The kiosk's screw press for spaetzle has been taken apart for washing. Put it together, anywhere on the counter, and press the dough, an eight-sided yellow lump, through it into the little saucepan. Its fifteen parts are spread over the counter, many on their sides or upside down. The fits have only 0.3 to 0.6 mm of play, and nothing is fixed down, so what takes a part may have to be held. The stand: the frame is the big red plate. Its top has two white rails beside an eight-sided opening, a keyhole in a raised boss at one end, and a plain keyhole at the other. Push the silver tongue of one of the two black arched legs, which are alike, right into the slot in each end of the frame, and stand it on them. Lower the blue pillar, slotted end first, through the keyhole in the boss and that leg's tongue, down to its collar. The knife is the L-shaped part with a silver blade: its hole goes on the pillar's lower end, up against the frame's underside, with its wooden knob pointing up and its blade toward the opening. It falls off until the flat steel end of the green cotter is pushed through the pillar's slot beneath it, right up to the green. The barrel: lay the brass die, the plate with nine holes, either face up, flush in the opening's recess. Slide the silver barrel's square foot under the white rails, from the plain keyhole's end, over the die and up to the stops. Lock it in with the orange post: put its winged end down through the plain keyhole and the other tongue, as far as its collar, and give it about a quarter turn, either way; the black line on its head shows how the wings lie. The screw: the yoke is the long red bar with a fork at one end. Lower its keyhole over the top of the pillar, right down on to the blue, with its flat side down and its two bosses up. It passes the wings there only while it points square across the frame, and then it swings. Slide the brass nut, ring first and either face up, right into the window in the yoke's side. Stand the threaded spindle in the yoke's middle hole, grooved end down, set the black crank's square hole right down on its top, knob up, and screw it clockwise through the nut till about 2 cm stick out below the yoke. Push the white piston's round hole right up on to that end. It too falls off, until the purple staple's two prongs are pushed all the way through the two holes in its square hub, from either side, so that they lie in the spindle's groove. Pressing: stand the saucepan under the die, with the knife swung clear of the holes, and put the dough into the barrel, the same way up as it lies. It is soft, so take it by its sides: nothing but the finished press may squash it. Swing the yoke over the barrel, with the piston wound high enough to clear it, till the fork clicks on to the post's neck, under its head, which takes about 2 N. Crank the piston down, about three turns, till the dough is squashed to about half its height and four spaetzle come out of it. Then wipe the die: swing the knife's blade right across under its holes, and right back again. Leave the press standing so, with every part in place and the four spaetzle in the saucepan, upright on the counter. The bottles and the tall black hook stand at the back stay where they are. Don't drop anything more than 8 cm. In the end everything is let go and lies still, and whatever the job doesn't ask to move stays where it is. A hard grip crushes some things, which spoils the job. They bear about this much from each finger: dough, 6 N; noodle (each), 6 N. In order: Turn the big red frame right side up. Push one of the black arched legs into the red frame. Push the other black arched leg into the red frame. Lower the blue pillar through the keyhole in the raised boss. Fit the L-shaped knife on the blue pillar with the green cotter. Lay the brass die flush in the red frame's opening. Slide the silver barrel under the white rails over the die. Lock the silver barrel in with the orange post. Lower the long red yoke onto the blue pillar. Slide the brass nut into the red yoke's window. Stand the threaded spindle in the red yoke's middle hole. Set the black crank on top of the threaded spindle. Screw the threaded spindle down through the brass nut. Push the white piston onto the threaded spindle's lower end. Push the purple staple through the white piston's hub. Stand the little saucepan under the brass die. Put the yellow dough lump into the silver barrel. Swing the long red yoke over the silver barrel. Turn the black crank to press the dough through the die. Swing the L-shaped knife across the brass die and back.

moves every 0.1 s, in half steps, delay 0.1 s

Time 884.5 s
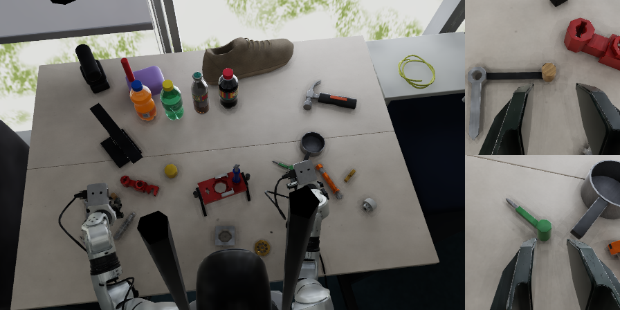C563 R544753364486560579596489525024e540736287 L411753343493572570599498512033e431724274

R492496501
R496498502
hold
hold
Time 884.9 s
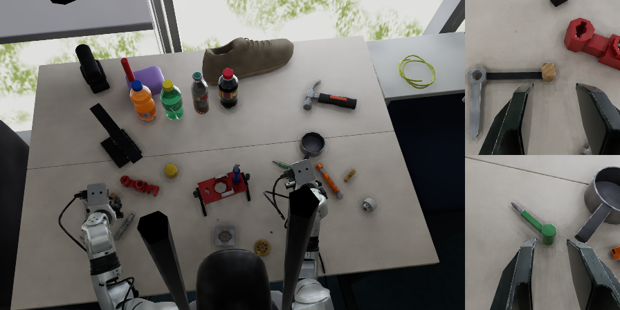C563 R543753364486559579596489525024e540736287 L411753343493572569599498512033e431724274

hold
R500510504 L498508506
R499520508500498502500 L495516512
R501528512 L491524517502500502500
R501526512502498502500 L493528516
R503522510 L495522512
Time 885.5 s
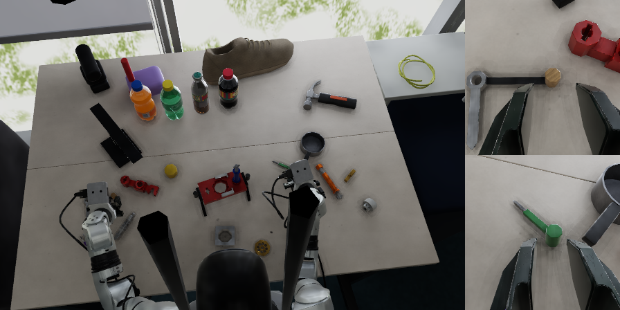C563 R542757366484559579596490527024e540736287 L410756345492571570599499513033e432724276

R501514512 L497518510
R501512512 L497516510
R499510514 L499516512
R501508510 L499512508
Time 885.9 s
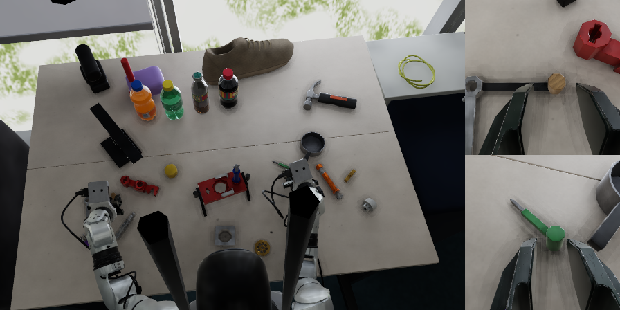C563 R542759368484559579596490527024e539736288 L409758347491570570599499514033e433724277

R499508508 L502512506
R501508508 L499512508
R501504508502502500476 L502508506500500502466
R502502504502500500476 L500506502500500502466
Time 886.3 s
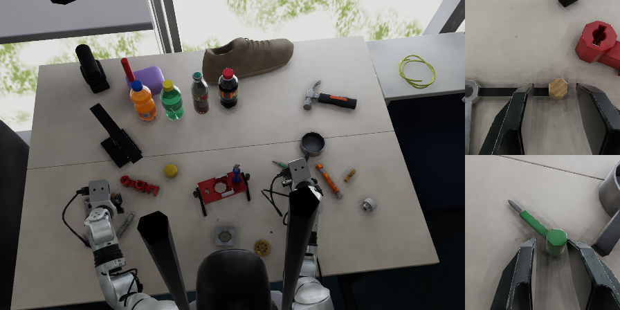C563 R541761369484559579596490527015e539735289 L409760348491570570599499514020e433723279

R504498502502500500487 L502504500500502500480
R502498502502500500487 L500502500498502500487
R504500500500500500487 L500504498498500500487
L498502498498500502487
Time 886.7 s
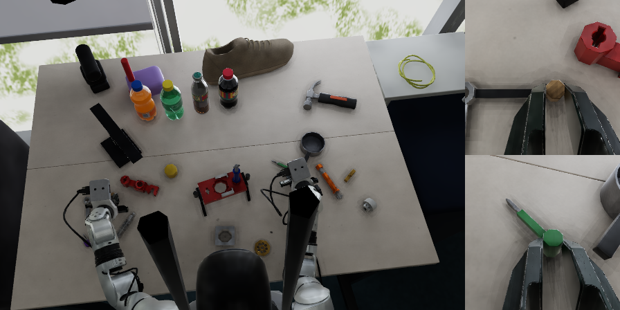C563 R541760369484558580596490527014e539735289 L409760349491570571599499513013e433723279

hold
hold
hold
hold
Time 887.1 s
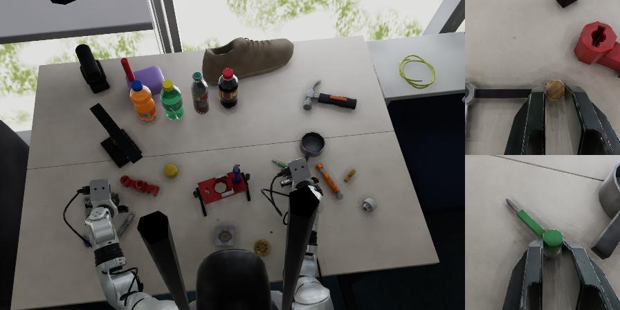C563 R542761369484558580596490527014e540735289 L409760349491570570599499513013e433723279

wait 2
R500484500 L502484498500502500490
R498470500500498500490 L504468498500504500490
R490458497502476502490 L518450495500516500490
R482454493504454504490 L533444494500524500490
R467466488503432508490 L563448483496534502490
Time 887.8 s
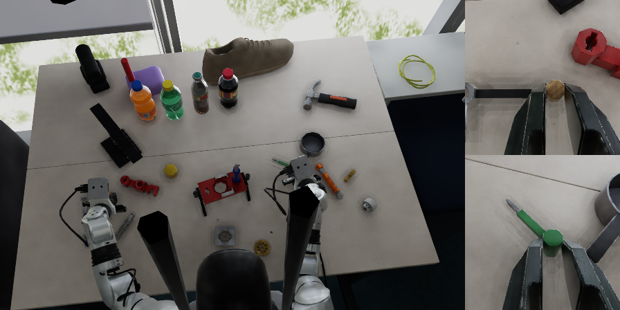C563 R543754369475557578592490537014e543733290 L410753348495571570600501506013e431722277

R443484482503418514490 L588460470492540501490
R441496478503416514490 L610468454490544503490
R438502475503416514490 L622470445490548503490
R442504474503430512490 L635474436492550501490
